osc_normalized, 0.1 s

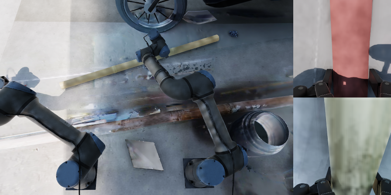R 885 -201 28, 15 -38 -91, 93 36 0, 52. L 570 943 9, 0 0 -100, 97 24 0, 55. Camera -6 1 1254, 39 -3 -92, -1 -100 3

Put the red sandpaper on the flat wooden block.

[0.000, 0.000, 0.000, 0.000, 0.000, 0.000, 0.71, 0.001, 0.001, 0.008, 0.000, 0.000, 0.000, -0.27]
